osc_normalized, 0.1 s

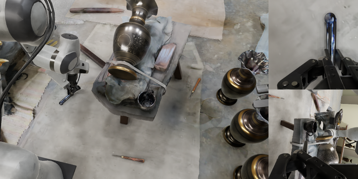R 300 -302 470, -12 90 -42, -9 41 91, 86. L 427 403 17, -31 16 -94, 47 88 0, 16. Camera 3 -46 899, 51 11 -86, 22 -98 0

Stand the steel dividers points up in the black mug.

[0.000, 0.000, 0.000, 0.000, 0.000, 0.000, -0.94, -0.002, -0.001, 0.019, 0.000, 0.000, 0.000, 1.00]
